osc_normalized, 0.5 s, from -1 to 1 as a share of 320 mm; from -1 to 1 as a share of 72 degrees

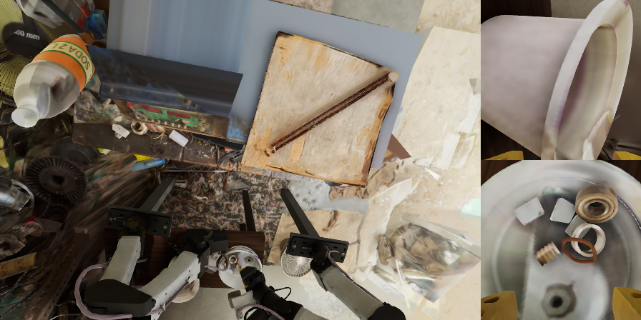R -145 -76 104, -18 46 -87, 90 44 5, 46. L -124 135 117, -87 9 -49, -49 -3 87, 41. Camera 446 83 907, -21 -8 -97, 18 -98 4

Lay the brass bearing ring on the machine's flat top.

[-0.012, 0.036, -0.038, 0.114, 0.000, -0.090, -0.01, 0.310, -0.042, 0.255, -0.035, -0.059, 0.289, 0.11]
